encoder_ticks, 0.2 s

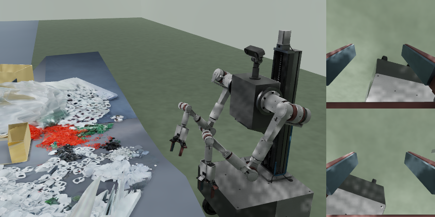R joints 119 -94 -102 -105 5 115 -5, 501 -165 -177, 32 12 -94, 36 -93 0, 78. L joints -108 -100 107 -113 5 133 -32, 502 317 -178, -1 0 -100, 28 -96 0, 78. Torso joints 281. Base. Camera 1211 1699 872, -30 -89 -34, -95 32 0
3401,979,891,850,2109,3352,1987,78,822,908,3266,764,2109,3562,1682,78,281,0,0,2048

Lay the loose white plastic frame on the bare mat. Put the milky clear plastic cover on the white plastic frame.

3401,979,891,850,2109,3352,1987,78,822,908,3266,764,2109,3562,1682,78,294,0,0,2048
